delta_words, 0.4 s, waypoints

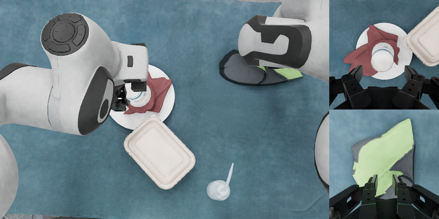R 288 828 372, 1 100 0, 12 0 -99, 28. L -94 722 250, 14 98 11, 1 11 -99, 75. Camera 889, 0 97 25, 100 0 0

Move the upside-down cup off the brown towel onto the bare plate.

R down 1 near 1 tipaway 0 open 18 L right 9 down 32 away 7 tipaway 0 open 1
